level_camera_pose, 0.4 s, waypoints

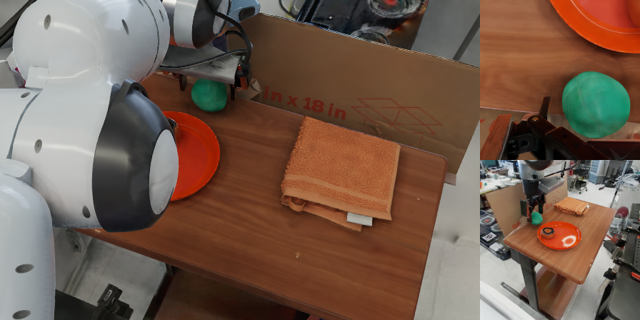R -56 841 727, 0 100 -1, -97 0 25, 89. Camera 874, 0 82 57, 100 0 0
R486710432500600499403500525089

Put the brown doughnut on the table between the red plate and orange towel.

R485693430500600499401500513090
